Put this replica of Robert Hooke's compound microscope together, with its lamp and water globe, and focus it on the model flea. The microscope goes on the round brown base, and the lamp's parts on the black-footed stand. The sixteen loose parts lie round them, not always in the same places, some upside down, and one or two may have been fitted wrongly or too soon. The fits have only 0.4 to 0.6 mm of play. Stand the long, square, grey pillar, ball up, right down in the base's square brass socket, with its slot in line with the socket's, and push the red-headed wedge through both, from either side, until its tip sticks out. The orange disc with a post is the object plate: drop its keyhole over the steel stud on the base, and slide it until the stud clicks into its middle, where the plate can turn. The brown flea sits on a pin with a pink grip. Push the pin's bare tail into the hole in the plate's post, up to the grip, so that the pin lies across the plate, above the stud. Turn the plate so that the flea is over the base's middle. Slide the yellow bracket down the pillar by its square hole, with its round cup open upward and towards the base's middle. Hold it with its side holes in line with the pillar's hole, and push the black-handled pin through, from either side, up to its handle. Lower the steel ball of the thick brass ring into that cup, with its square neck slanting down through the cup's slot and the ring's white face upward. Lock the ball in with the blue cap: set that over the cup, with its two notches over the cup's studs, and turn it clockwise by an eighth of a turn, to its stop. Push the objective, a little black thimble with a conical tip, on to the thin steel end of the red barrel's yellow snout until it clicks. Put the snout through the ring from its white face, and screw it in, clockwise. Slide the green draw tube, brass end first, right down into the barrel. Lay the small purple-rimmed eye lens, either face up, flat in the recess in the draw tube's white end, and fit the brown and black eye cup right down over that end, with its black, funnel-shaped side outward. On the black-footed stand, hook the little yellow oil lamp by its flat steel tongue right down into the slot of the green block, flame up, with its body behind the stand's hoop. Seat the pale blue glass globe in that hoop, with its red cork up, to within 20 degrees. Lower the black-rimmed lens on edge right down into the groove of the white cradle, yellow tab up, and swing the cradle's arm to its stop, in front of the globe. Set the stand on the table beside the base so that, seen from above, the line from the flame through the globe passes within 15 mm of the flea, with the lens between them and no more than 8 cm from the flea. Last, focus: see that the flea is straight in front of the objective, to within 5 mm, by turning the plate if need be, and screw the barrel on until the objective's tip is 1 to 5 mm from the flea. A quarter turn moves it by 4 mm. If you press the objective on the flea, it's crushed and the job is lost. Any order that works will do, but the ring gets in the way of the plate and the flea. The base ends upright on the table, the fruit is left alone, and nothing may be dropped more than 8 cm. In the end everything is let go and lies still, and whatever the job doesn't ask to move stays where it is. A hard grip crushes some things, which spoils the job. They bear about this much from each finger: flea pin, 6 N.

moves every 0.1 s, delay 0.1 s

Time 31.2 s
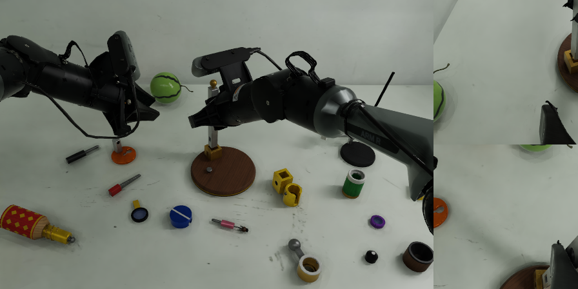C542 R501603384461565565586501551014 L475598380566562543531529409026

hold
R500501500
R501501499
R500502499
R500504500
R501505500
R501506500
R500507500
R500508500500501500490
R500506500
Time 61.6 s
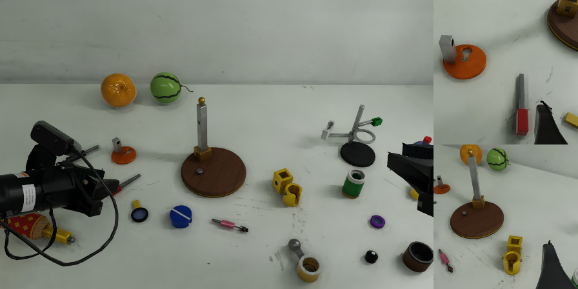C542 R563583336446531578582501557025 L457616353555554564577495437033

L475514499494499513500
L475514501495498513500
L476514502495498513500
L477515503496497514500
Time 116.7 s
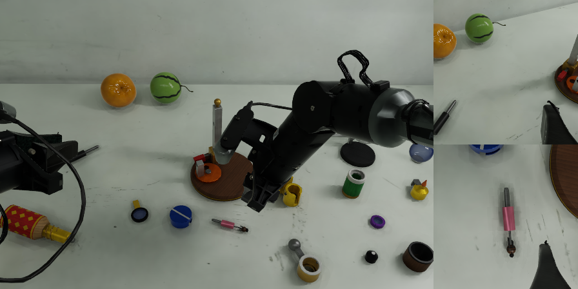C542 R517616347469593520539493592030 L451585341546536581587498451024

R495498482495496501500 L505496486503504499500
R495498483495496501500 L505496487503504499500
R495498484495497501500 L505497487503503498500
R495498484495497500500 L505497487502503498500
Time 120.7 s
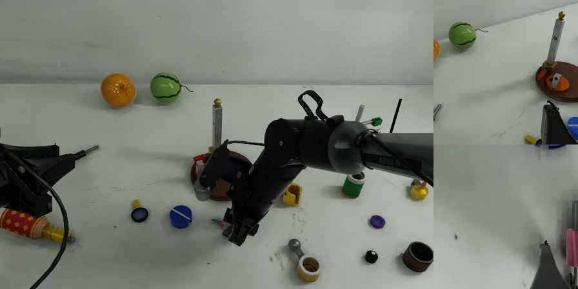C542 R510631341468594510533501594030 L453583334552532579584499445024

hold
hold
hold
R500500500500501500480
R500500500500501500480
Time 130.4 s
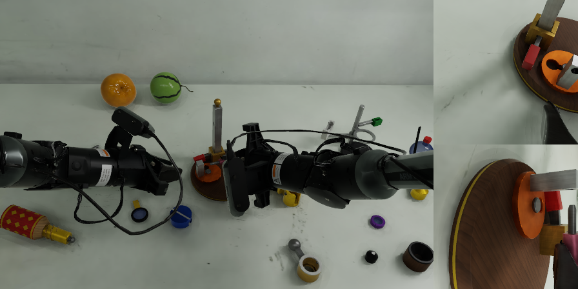C542 R508620371441548564483414548010 L484619363567555550566486427024

R493501505
R495500503
R497499502
R498499501
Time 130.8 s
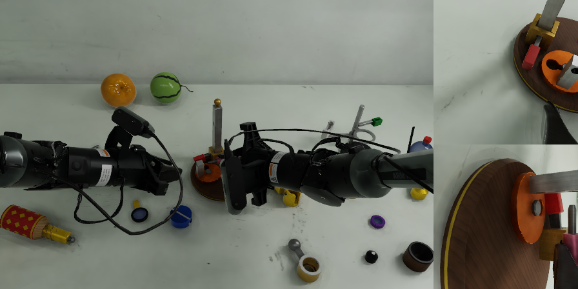C542 R507620372440548564483414548010 L484619363567555550566486427024

R498499501
R498499501
R498500501
hold
hold
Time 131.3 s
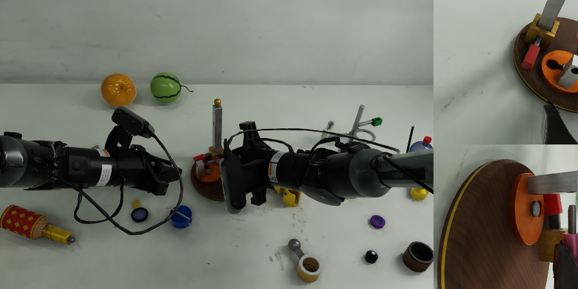C542 R507620372440548564483414548010 L484619363567555550566486427024

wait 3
R498499499
R497498499501500500500
R496499498
R496499498
R496499498
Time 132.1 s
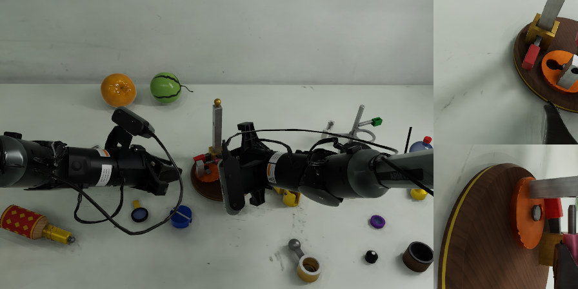C542 R506620372440548564482414547010 L484619363567555550566486427024

R496499498
R495500498
R494500498
R496500498
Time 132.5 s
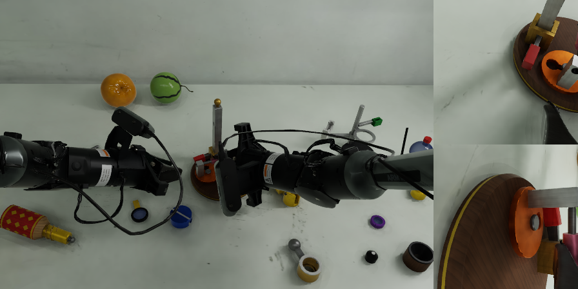C542 R504620371439547564482413547010 L484619363567555550566486427024

R498500499
hold
hold
hold
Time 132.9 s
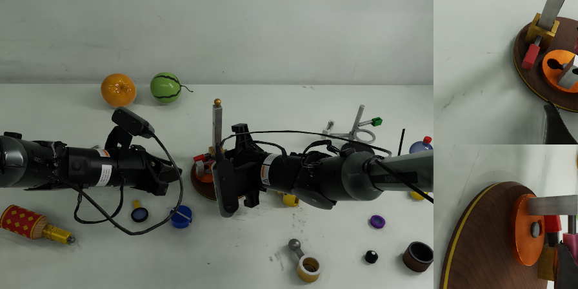C542 R503620371439547564482413547010 L484619363567555550566486427024

R498500499500500499500
R495500498
R495500499
R494500498
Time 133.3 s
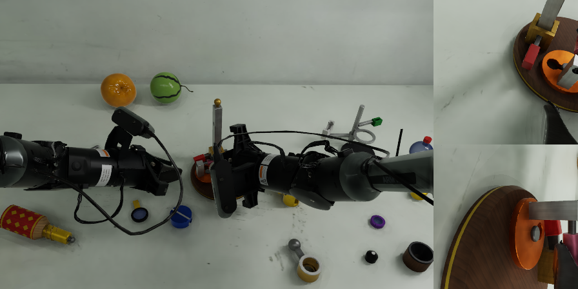C542 R502620370439547564482413547010 L484619363567555550566486427024

R494500498
R494500498
R496500499
hold
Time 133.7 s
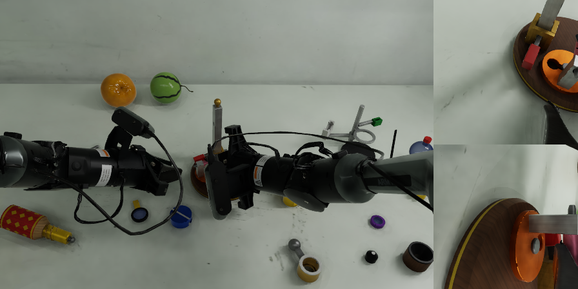C542 R500620370440547564482414547010 L484619363567555550566486427024

hold
hold
R500500501500500500512
R501500501500500500512
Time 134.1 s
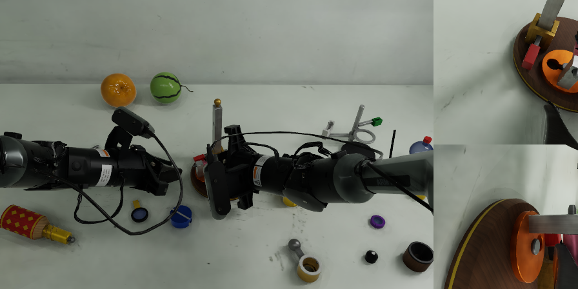C542 R500620370440547564482413547014 L484619363567555550566486427024

R502501501500500500507
R503502500
R507499496
R512496492
R511496493
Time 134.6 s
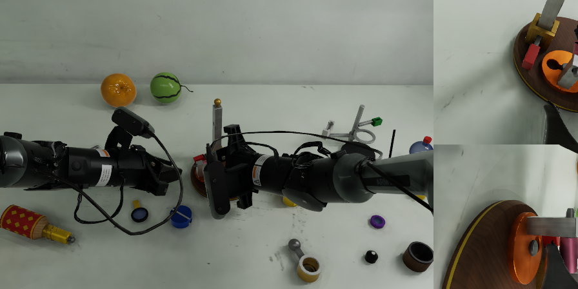C542 R500620369440548564481414547021 L484619363567555550566486427024

R510493492
R511492493
R513493493
R513493495
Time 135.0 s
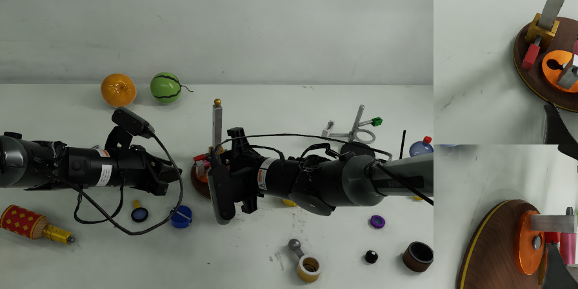C542 R502619366439548563481414547021 L484619363567555550566486427024

R513493495
R512493495
R512493495
R510494496
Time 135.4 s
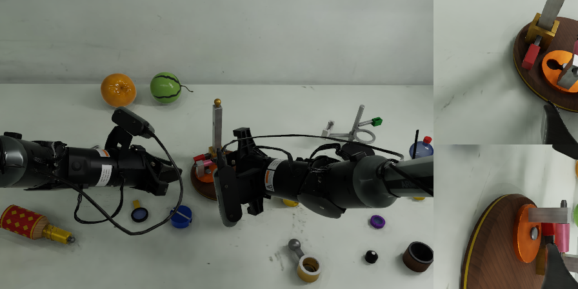C542 R504617364439548563481414547021 L484619363567555550566486427024

R509496498
R507497500
R506498501
R506498501
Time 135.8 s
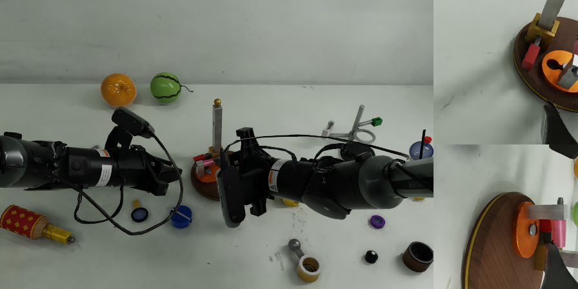C542 R505616363439548563481414547021 L484619363567555550566486427024

R506498501
R505498500
R503499500
hold
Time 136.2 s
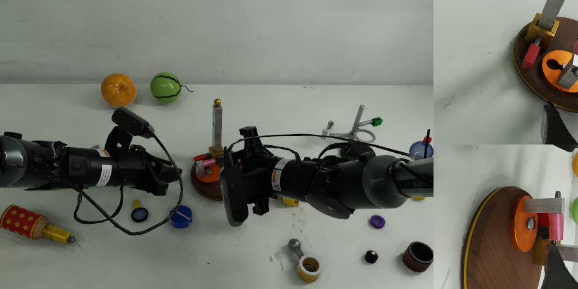C542 R506616364440547564482414547021 L484619363567555550566486427024

hold
hold
R511497505498506500506
R522494510496511500506
R534491514493517500510
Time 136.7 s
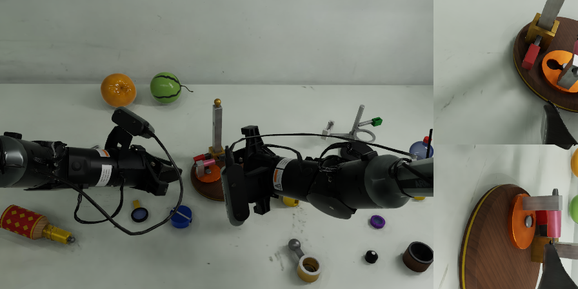C542 R508615364441547565483413547025 L484619363567555550566486427024

R542492515490521500507
R531497510491516500500
R532498507490516501507
R534496505489517502507
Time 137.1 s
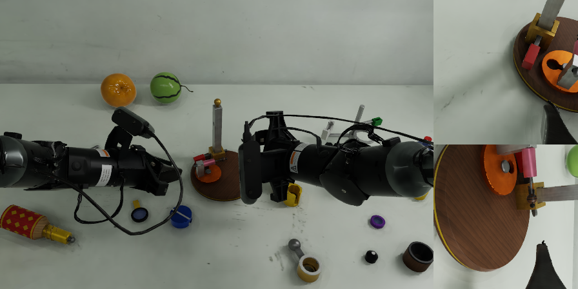C542 R518611369453552571493417555035 L484619363567555550566486427024

R540493503487520504511
R542493501486521505508
R539494496485520506507
R537496492484519506500
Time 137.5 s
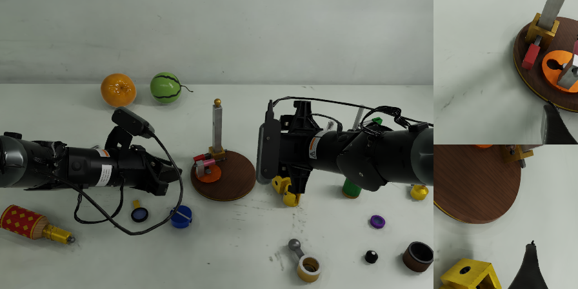C542 R530608370466558573507424564047 L484619363567555550566486427024

R533498487482518508500
R530499484481517509500
R524505480481514511500
R519509478481513512500
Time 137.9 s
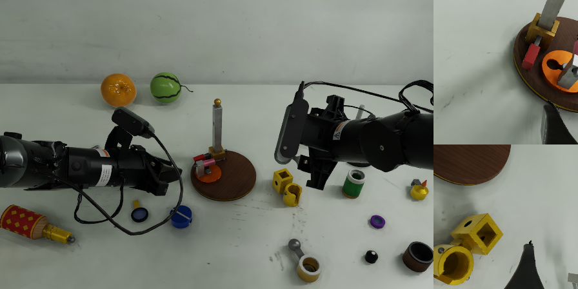C542 R542606366476569568530438573049 L484619363567555550566486427024

R513515478482511513500
R509520477482511514500
R505521476483510515500
R502519477484509515500
